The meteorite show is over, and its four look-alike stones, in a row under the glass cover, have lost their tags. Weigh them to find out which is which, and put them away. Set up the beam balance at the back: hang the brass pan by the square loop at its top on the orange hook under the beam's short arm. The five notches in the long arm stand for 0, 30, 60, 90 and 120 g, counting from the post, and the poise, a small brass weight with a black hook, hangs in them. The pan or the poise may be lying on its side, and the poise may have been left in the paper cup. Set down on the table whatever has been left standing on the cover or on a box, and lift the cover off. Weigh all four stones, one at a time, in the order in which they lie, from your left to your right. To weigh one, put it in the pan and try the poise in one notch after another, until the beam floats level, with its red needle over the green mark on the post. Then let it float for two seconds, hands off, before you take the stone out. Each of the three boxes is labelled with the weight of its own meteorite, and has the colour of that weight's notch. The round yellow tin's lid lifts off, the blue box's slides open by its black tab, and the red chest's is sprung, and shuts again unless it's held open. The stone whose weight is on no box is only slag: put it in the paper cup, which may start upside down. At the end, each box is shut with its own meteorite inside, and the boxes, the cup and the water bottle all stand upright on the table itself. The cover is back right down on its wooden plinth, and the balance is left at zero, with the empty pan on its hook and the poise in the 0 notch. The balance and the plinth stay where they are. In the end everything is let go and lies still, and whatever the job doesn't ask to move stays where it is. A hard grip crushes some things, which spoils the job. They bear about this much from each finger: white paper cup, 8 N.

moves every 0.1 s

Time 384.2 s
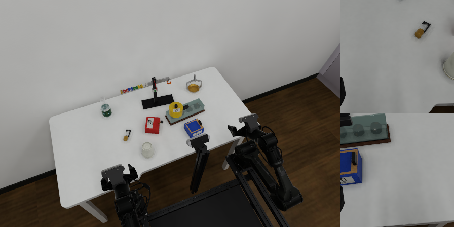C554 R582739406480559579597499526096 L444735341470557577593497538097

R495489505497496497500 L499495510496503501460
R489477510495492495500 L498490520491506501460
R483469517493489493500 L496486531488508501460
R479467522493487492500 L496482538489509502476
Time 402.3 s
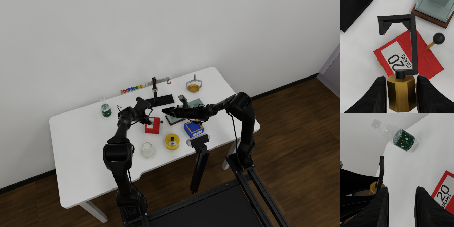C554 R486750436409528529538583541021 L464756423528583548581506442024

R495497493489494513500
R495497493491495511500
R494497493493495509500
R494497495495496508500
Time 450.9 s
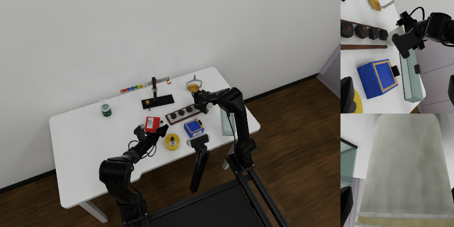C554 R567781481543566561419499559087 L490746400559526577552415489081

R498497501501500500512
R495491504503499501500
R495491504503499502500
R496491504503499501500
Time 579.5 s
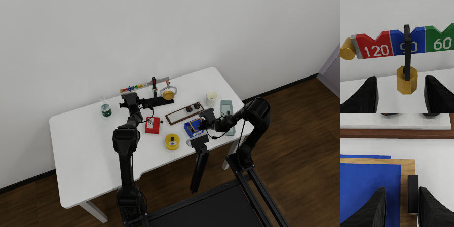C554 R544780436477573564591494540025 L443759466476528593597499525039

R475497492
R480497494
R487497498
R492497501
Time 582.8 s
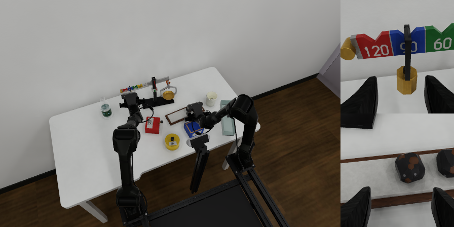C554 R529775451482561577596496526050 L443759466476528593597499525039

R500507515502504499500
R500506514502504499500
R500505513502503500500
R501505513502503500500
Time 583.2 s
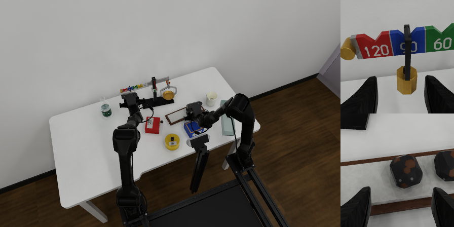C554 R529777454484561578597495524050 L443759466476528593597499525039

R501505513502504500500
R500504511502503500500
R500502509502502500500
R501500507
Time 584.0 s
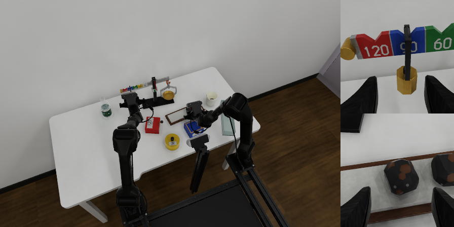C554 R530779457486560579598494521050 L443759466476528593597499525039

R500500503
hold
hold
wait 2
R497506507
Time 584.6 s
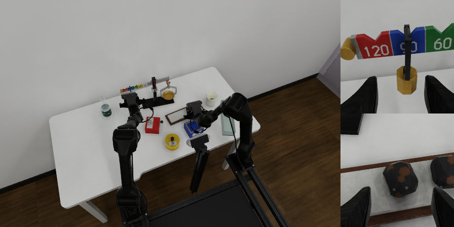C554 R530779458487559579598494521050 L443759466476528593597499525039

R496511513
R495512515
R496510514500501500500
R496509512
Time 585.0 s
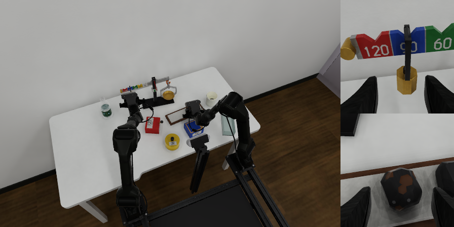C554 R528783462487560579598494520050 L443759466476528593597499525039

R497508510
R498506508
R498505507
R498505507
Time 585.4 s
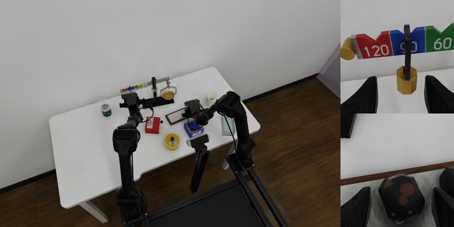C554 R528785465488560579598494520050 L443759466476528593597499525039

R498505507
R498505506
R498503504
R499501501
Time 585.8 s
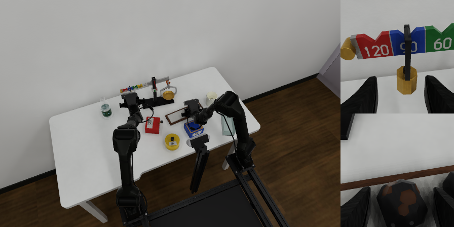C554 R527786467488559579598494520050 L443759466476528593597499525039

hold
hold
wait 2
R500500500500500500473
R500500500500500500473
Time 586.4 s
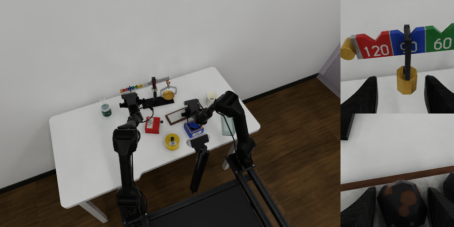C554 R527786467488559580598494520040 L443759466476528593597499525039

R500500500500500500483
R500500500500500500484
R500500500500500500484
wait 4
R499487500
R498474500
R482460506504499503490
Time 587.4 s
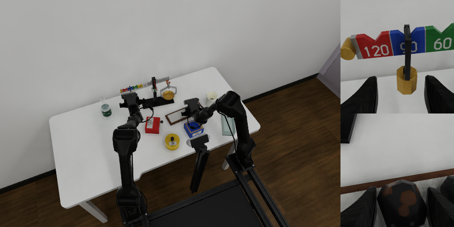C554 R527783468488559579598494519040 L443759466476528593597499525039

R467452512508498506490
R457459513509497506490
R455467510508497504490
R457475508507498502490
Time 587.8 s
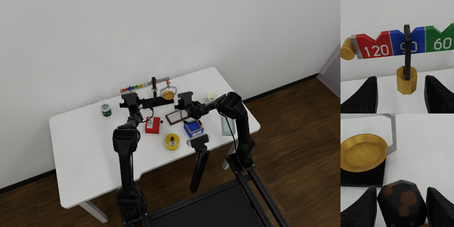C554 R514770472482551584598499522040 L443759466476528593597499525039

R471486505505500500490
R472495508504501498490
R469499512504503498490
R463500515505503498490
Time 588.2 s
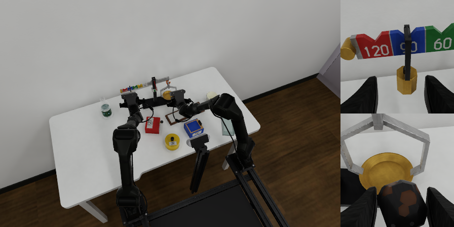C554 R503768476483547587598497520040 L443759466476528593597499525039

R471506522504503498490
R480512530502502499490
R488515533
R492516534
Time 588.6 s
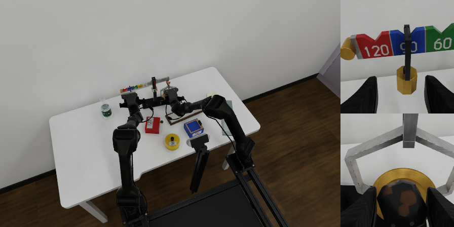C554 R496772485485544589598496518040 L443759466476528593597499525039

R494514529
R493512524
R494507514
R496503507
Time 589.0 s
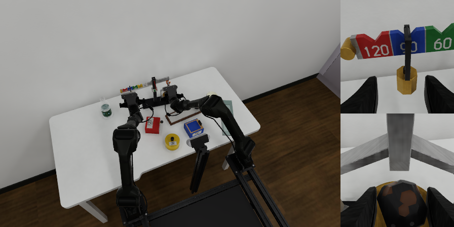C554 R495776493486544589598495517040 L443759466476528593597499525039

R497501501
R497500499
R498503499
R497507500
R497510500
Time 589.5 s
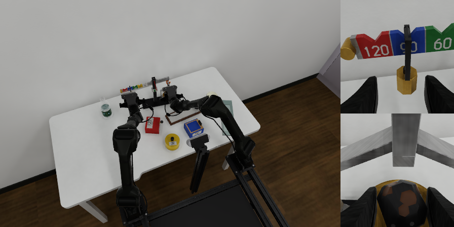C554 R495777493486545588598495518040 L443759466476528593597499525039

R497511500
R498506500
R498502500
R499501500501500500514
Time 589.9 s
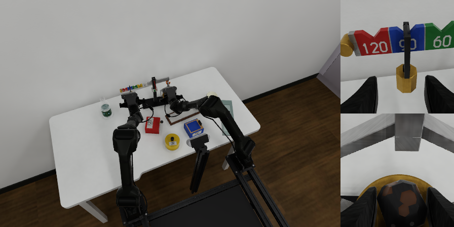C554 R494779493486545588598495518041 L443759466476528593597499525039

R499501500501500500512
R499501500501500500508
hold
hold
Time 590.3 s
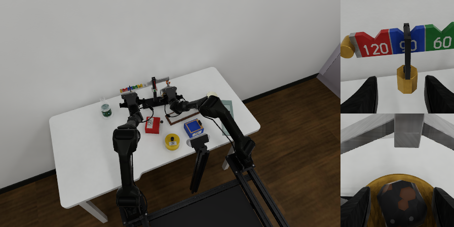C554 R494779493486544589598495518050 L443759466476528593597499525039

hold
R500494499
R500488499
R502485490
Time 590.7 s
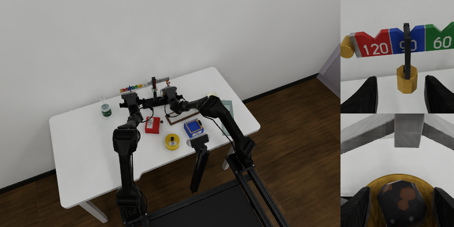C554 R495779493486544589598495518050 L443759466476528593597499525039

R504482482
R505482477
R505484478
R506486482
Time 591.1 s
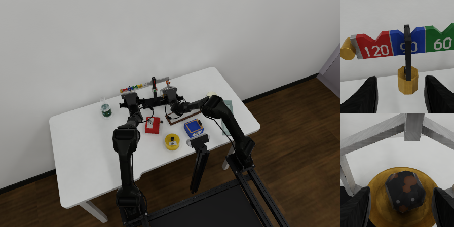C554 R495775487485544588598494519050 L443759466476528593597499525039

R506487486
R505489490
R504490492
R504491492
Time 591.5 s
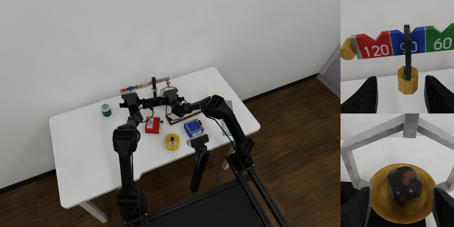C554 R496773484485544589598494519050 L443759466476528593597499525039

R504491491
R504491491
R504491491
R504492493
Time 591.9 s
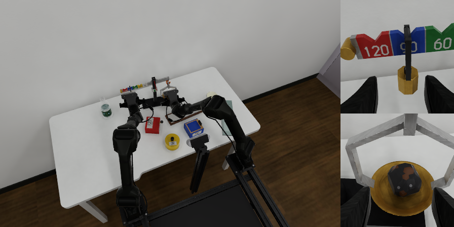C554 R497772481485544589598494519050 L443759466476528593597499525039

R504493496
R503494498
R503495499
R503495499
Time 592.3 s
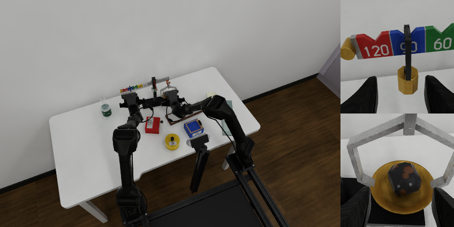C554 R497772481485544589598494519050 L443759466476528593597499525039

R503495499
R502495499
R501497499
hold
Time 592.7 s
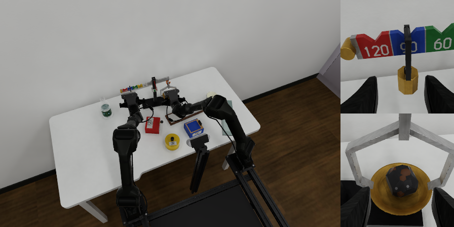C554 R497770481486544589598495518050 L443759466476528593597499525039

hold
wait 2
L501508508500501501500
L502516515
L501519521
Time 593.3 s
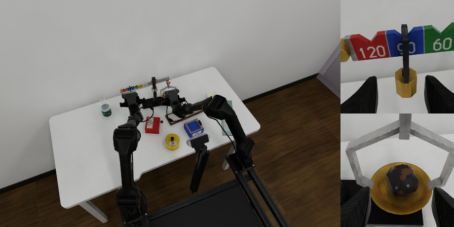C554 R497770481486544589598495518050 L443761469477528593597499525039

L499519522
L497513521
L495510521
L495508514
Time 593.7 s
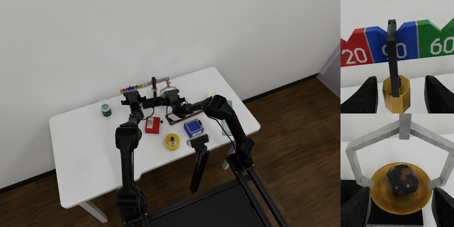C554 R497770481486544589598495518050 L444764475478526594597499523039

L495508507
L495507502
L496506501
L496506501
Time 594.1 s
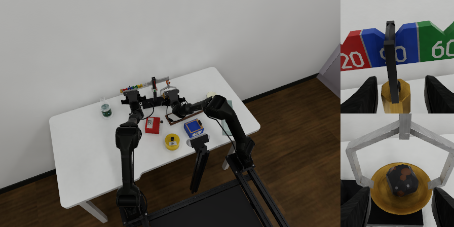C554 R497770481486544589598495518050 L444764476478527594597500523039

L496506501
L497505500499500500474
L498504500499500500474
L499501500500500500486
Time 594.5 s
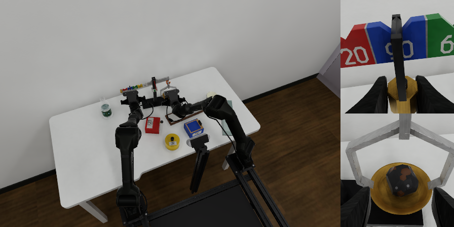C554 R497770481486544589598495518050 L443765476477528593597500524023

L500501500500500500492
L500501500500500499492
L500501500500500500492
L499492500
L498482499
L496474499
L496466498
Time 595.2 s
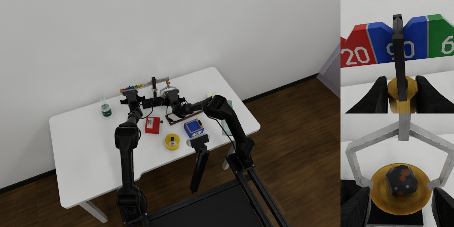C554 R497770481486544589598495518050 L442764476478530593597500523022

L496459499
L496457499
L497466500
L499476500
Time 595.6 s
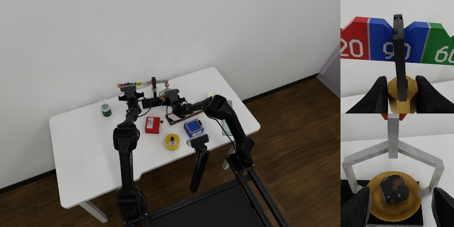C554 R497770481486544589598495518050 L441756476478530593597500523022

L509484502
L519488505
L527489507
L535492509502500500490
